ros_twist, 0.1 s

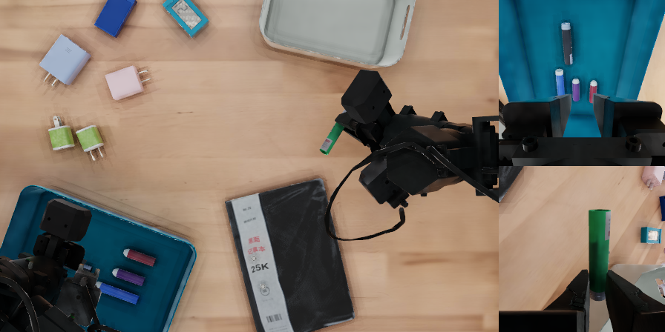R 26 -134 114, 21 61 -76, 58 55 60, 12. L -161 216 109, -9 -21 -97, 94 -34 -1, 23. Camera 4 -3 858, -4 -1 -100, -1 -100 1

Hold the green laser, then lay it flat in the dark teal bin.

right_twist: {linear: {x: -0.058, y: 0.108, z: 0.024}, angular: {x: 0.60, y: 0.23, z: -0.28}}
right_gripper: {position: 0.000}
left_twist: {linear: {x: 0.046, y: -0.045, z: 0.059}, angular: {x: -0.69, y: 0.25, z: 0.11}}
left_gripper: {position: 0.024}
